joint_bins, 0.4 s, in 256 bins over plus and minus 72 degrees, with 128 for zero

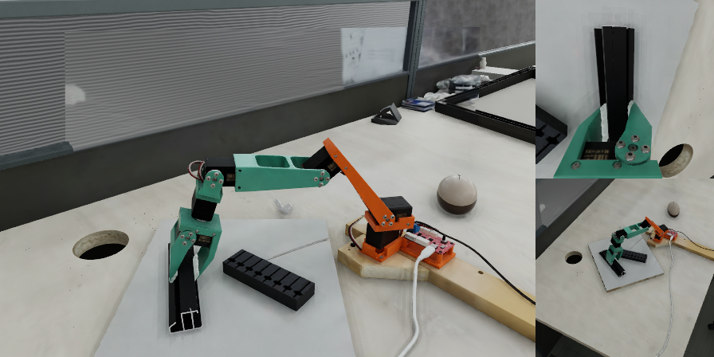R joints -23 33 -43 74 11, 236 110 41, 32 11 -94, 84 42 34, 18. Camera 26 490 348, 22 -88 -41, -97 -24 -1

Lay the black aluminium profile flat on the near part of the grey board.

129 125 122 136 130 0
